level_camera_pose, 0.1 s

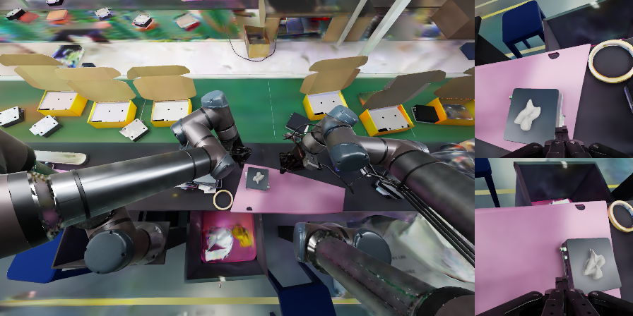R 192 650 203, -39 89 -26, -91 -32 27, 0. L 14 647 229, 29 88 -37, -95 32 4, 0. Camera 753, 0 93 37, 100 0 0
R548662301461589474409468527000 L503662307529588463405532504000

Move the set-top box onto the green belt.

R547665300461588473409468527000 L506665306529588463405532504000
